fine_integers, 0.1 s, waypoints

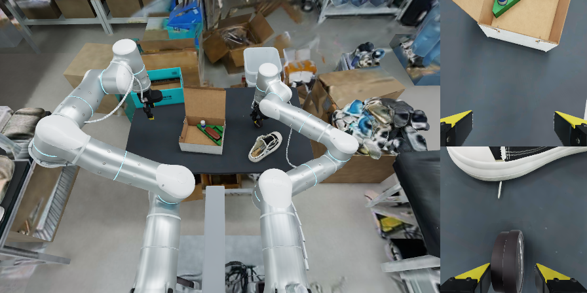R 839 -239 64, 0 0 -100, -46 89 0, 45. L 739 392 270, 0 0 -100, -99 -12 0, 85. Camera -117 -18 1266, 53 2 -85, 0 -100 -2
83878,-23855,6407,-7345,30494,43,4495,73881,39233,26996,-23495,20801,38,8489

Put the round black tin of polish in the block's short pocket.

83788,-23892,6248,-7398,30503,9,4369,73866,39254,26972,-23524,20792,24,8510
